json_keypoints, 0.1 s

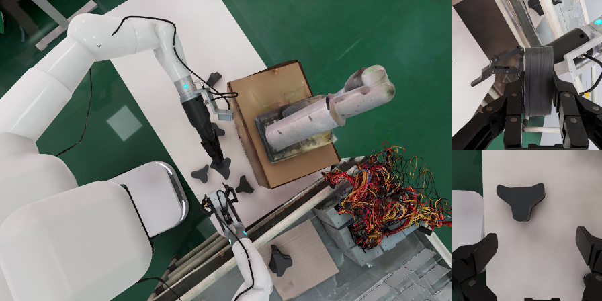R 322 -79 149, -9 60 -80, 100 7 -6, 77. L 388 3 317, 2 -94 -35, -36 -33 87, 25. Camera 390 -27 1220, 3 7 -100, 92 -40 0
{"right": {"points": [331.9, -150.7, 244.9, 273.2, -82.1, 152.1, 370.0, -75.5, 146.7]}, "left": {"points": [385.5, 115.0, 359.3, 379.5, -4.9, 336.9, 395.6, 9.9, 297.9]}}

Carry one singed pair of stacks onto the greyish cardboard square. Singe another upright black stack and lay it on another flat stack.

{"right": {"points": [331.8, -150.7, 244.8, 272.9, -82.2, 152.0, 370.0, -75.4, 146.6]}, "left": {"points": [346.3, 116.2, 288.3, 357.9, -0.8, 262.4, 362.3, 5.4, 243.9]}}
